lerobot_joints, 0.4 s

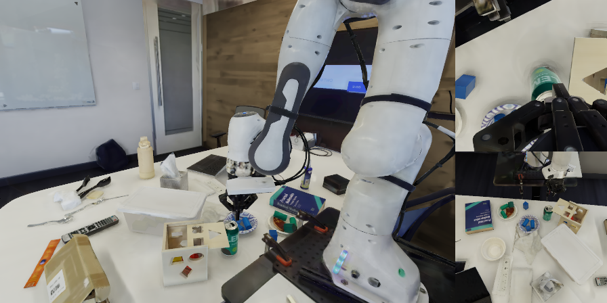R joints -6 4 20 -166 -17 170 60, 328 106 202, 2 -1 -100, 50 86 0, 0. Camera -100 559 650, 69 -64 -34, -67 -74 4
{"j1.pos": -6.0, "j2.pos": 4.2, "j3.pos": 20.1, "j4.pos": -165.6, "j5.pos": -17.2, "j6.pos": 169.8, "j7.pos": 60.2, "grip.pos": 0}

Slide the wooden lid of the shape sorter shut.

{"j1.pos": 12.6, "j2.pos": 21.8, "j3.pos": -1.5, "j4.pos": -157.7, "j5.pos": -37.7, "j6.pos": 179.3, "j7.pos": 79.4, "grip.pos": 0}
